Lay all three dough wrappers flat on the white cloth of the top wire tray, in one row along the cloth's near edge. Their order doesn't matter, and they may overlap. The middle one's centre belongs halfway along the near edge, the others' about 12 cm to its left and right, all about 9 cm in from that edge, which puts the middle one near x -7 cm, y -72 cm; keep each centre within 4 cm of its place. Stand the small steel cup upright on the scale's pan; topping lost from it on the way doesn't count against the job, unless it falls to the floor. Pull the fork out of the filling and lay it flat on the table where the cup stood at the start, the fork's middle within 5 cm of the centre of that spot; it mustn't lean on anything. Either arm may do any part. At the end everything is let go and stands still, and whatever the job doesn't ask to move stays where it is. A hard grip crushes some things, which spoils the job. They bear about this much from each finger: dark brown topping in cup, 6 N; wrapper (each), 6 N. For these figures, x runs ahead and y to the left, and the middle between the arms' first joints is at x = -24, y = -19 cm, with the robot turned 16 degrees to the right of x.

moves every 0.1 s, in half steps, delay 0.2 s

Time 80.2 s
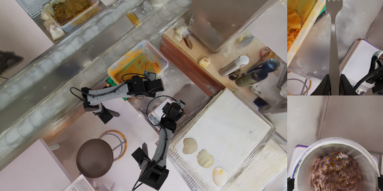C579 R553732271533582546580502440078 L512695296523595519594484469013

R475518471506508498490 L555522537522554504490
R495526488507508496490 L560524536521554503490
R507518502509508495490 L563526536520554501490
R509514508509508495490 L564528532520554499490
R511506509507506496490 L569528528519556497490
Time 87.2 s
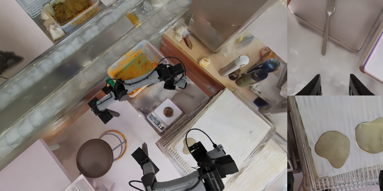C579 R577691208520597517554503416097 L553718310544589488473500404033

L473416526512486492500
L475416527512486490500
L480418525512488490500
L481426524512490490500
L481432524511490491500
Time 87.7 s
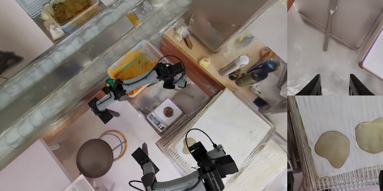C579 R577691208520597517554503416097 L551715311543590490476501403033

L484436524511492491500
L486436523511492491500
L487436525511492488500
L489448520508492491500
L489462512506494492500
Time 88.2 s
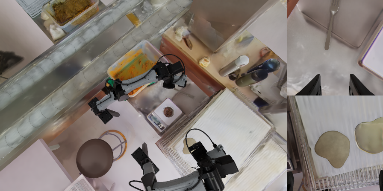C579 R577691208520597517554503416097 L550712311544590492477503403033

L497484505
L503504500
L507514499
L507516499
L506516498
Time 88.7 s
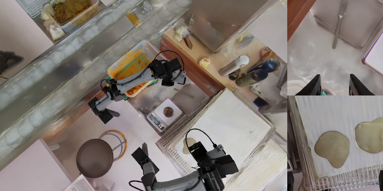C579 R577691208520597517554503416097 L548704314548587497481508402033

L504516499
L503514497
L503510497
L503510497
L503510497
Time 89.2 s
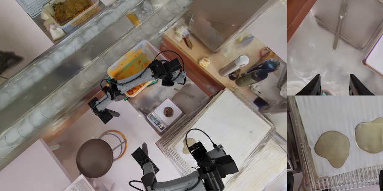C579 R577691208520597517554503416097 L548705314549587497481508402033

L502510499
L502506499
hold
hold
hold
hold
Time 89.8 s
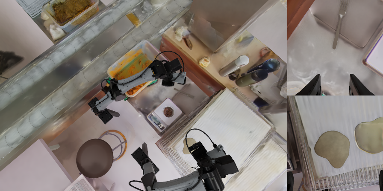C579 R577691208520597517554503416097 L549706314548588497481507402033

hold
hold
hold
hold
hold
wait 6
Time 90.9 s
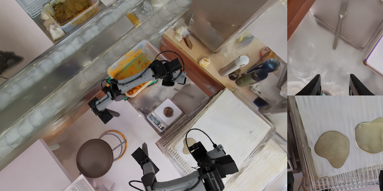C579 R577691208520597517554503416097 L549706314548588497481507402033

done
